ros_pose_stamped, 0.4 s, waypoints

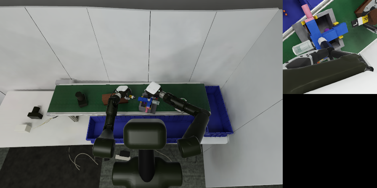R 462 -34 193, 17 23 -96, 57 77 29, 5, tips -4 132 167, -7 157 171, -15 118 112, -34 121 109, -54 124 107. L 504 126 92, -12 -47 -87, 97 -25 0, 24, tips 6 132 166, 8 176 171, 20 125 109, 38 127 108, 58 129 106. Camera -161 9 1270, 51 2 -86, -1 -100 -2
right_pose: {position: {x: 0.4621, y: -0.0337, z: 0.1928}, orientation: {x: 0.312, y: 0.939, z: 0.137, w: 0.045}}
right_gripper: {position: 0.0052}
right_thumb: {thumb_x: -0.0036, thumb_y: 0.1320, thumb_z: 0.1667}
right_index: {index_x: -0.0067, index_y: 0.1573, index_z: 0.1713}
right_middle: {middle_x: -0.0149, middle_y: 0.1184, middle_z: 0.1115}
right_ring: {ring_x: -0.0342, ring_y: 0.1208, ring_z: 0.1091}
right_little: {little_x: -0.0540, little_y: 0.1237, little_z: 0.1074}
left_pose: {position: {x: 0.5037, y: 0.1264, z: 0.0925}, orientation: {x: 0.766, y: 0.592, z: -0.198, w: 0.154}}
left_gripper: {position: 0.0243}
left_thumb: {thumb_x: 0.0057, thumb_y: 0.1317, thumb_z: 0.1657}
left_index: {index_x: 0.0079, index_y: 0.1758, index_z: 0.1708}
left_middle: {middle_x: 0.0195, middle_y: 0.1249, middle_z: 0.1086}
left_ring: {ring_x: 0.0382, ring_y: 0.1266, ring_z: 0.1084}
left_little: {little_x: 0.0577, little_y: 0.1291, little_z: 0.1057}

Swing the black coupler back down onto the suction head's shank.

right_pose: {position: {x: 0.4592, y: -0.0336, z: 0.1878}, orientation: {x: 0.310, y: 0.940, z: 0.132, w: 0.045}}
right_gripper: {position: 0.0026}
right_thumb: {thumb_x: -0.0036, thumb_y: 0.1319, thumb_z: 0.1668}
right_index: {index_x: -0.0068, index_y: 0.1573, index_z: 0.1713}
right_little: {little_x: -0.0539, little_y: 0.1237, little_z: 0.1073}
left_pose: {position: {x: 0.5035, y: 0.1265, z: 0.0920}, orientation: {x: 0.766, y: 0.591, z: -0.199, w: 0.155}}
left_gripper: {position: 0.0000}
left_thumb: {thumb_x: 0.0057, thumb_y: 0.1313, thumb_z: 0.1659}
left_index: {index_x: 0.0078, index_y: 0.1757, index_z: 0.1708}
